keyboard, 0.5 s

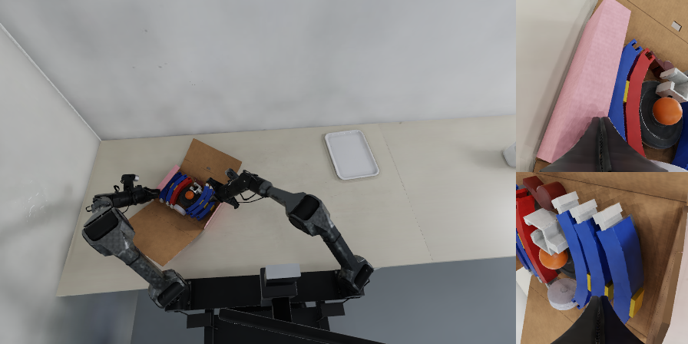R -185 999 433, -69 72 1, 65 63 -43, 0. L -421 997 461, 50 69 52, 87 -45 -23, 0. Camera 1070, 0 87 49, 100 0 0

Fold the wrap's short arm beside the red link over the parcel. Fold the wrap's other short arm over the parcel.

L> d1
